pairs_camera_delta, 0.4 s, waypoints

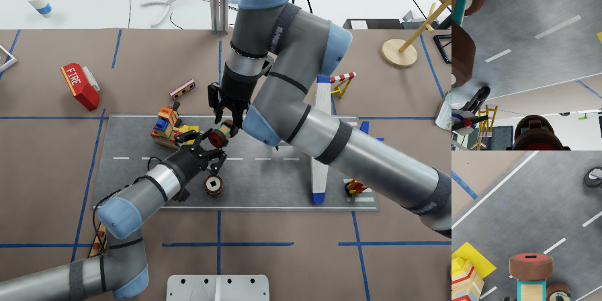R 0 -67 600, -21 61 77, 77 59 -25, 48. L -23 -33 614, 58 -53 62, -77 -60 22, 52. Camera 691, 1 -35 -94

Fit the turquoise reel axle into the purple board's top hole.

R: position x=-7 y=+18 z=+28 rotation rx=-1.0 ry=+1.1 rz=-1.5 grip=+1 | L: position x=+0 y=+0 z=-1 grip=-40
